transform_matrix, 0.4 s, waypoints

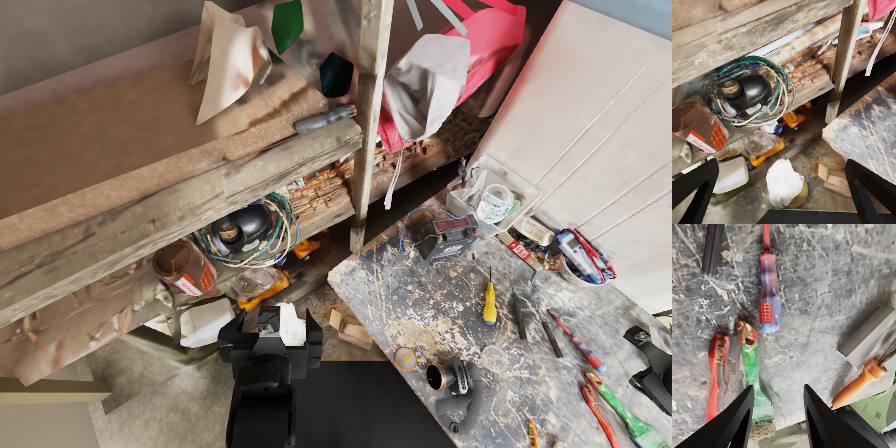R 244 -595 107, 12 -18 -98, 44 -87 22, 38. L 329 126 290, 86 9 -50, 3 -99 -14, 99. Base. Camera 219 24 790, 49 1 -87, 0 -100 -1
right matrix: 0.888 0.444 0.121 0.244 0.460 -0.869 -0.183 -0.595 0.024 0.218 -0.976 0.107; gripper: 0.038
left matrix: 0.510 0.026 0.860 0.329 -0.106 -0.990 0.093 0.126 0.853 -0.139 -0.502 0.290; gripper: 0.099
base: 0.000 0.000 0.000

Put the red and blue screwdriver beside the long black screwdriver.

right matrix: 0.887 0.441 0.135 0.250 0.459 -0.870 -0.178 -0.593 0.039 0.221 -0.975 0.110; gripper: 0.039
left matrix: 0.510 0.028 0.860 0.329 -0.105 -0.990 0.094 0.126 0.854 -0.138 -0.502 0.290
